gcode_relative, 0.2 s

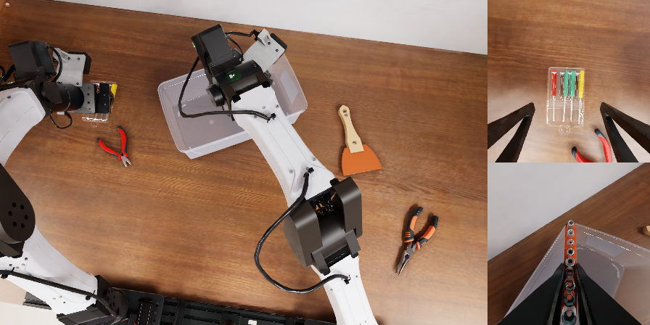R 540 27 134, 68 -22 -70, -49 -85 -21, 17. L 453 419 58, 47 5 -88, 10 -100 0, 94. Camera 148 -3 750, 27 4 -96, 15 -99 0

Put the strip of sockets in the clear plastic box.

T1 G91 G1 X0.6 Y-0.7 Z-33.8 A-1.3 B2.7 C0.0 S1.2
T2 G91 G1 X8.3 Y2.9 Z-18.1 A0.1 B0.1 C-1.0 S94.4
